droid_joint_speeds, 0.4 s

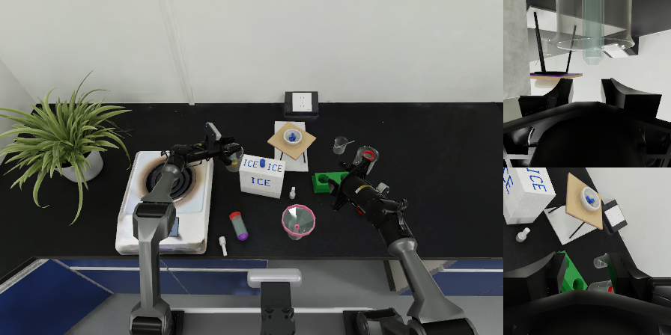R joints 7 71 -55 22 23 104, 371 -221 264, 82 24 -52, 56 -49 67, 45. L joints -3 139 -113 -82 51 102, 589 97 141, 50 -80 -32, 85 53 1, 32. Camera -117 17 998, 57 1 -82, 0 -100 -2

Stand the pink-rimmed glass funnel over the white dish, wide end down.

[0.00, 0.00, 0.00, 0.00, 0.00, 0.00, 0.46, 0.00, -0.07, -0.11, 0.16, 0.05, -0.24, 0.61]
